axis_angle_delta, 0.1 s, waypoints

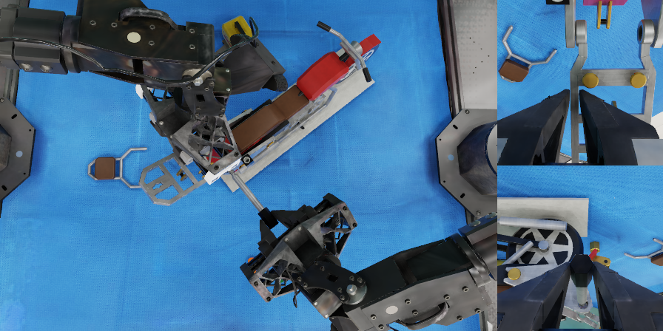R -122 -50 145, 39 32 -87, -64 77 0, 15. L -21 80 178, -17 19 -97, -77 -64 1, 6. Camera -141 5 675, 19 -3 -98, 1 -100 4

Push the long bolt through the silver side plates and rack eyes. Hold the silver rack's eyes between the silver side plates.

right position: 0.5 0.6 -0.3; rotation: 0.12 -0.21 -0.97 0.9; gripper: 0.0
left position: 0.0 0.0 -0.1; rotation: 0.78 -0.62 -0.03 0.7; gripper: 0.0
